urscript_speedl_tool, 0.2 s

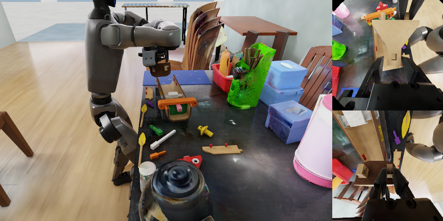R -55 344 887, 13 97 19, -99 12 3, 11. L -21 354 988, 7 66 -75, -99 12 2, 40. Camera 519, 0 54 84, 100 0 0

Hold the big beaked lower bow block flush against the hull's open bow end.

speedl(in_tool([0.000, 0.000, 0.000, 0.00, 0.00, 0.00]), a=5) # right
rq_move(255) # right
speedl(in_tool([-0.003, -0.001, -0.002, 0.00, 0.00, 0.00]), a=5) # left
rq_move(145) # left
